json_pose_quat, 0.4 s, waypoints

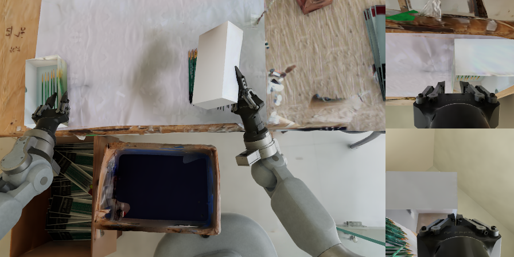R 575 -202 126, 90 11 41, -23 -68 69, 2. L 659 297 43, 81 -10 -57, 12 99 0, 31. Camera 300 -71 858, 20 2 -98, -23 -97 -6
{"right": {"position": [0.575, -0.202, 0.126], "rotation": [0.306, 0.477, 0.256, 0.783], "gripper": 0.002}, "left": {"position": [0.659, 0.297, 0.043], "rotation": [0.462, 0.054, 0.885, -0.026], "gripper": 0.031}}

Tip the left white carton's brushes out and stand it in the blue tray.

{"right": {"position": [0.579, -0.186, 0.132], "rotation": [0.323, 0.475, 0.295, 0.763], "gripper": 0.000}, "left": {"position": [0.658, 0.297, 0.042], "rotation": [0.462, 0.051, 0.885, -0.025], "gripper": 0.000}}
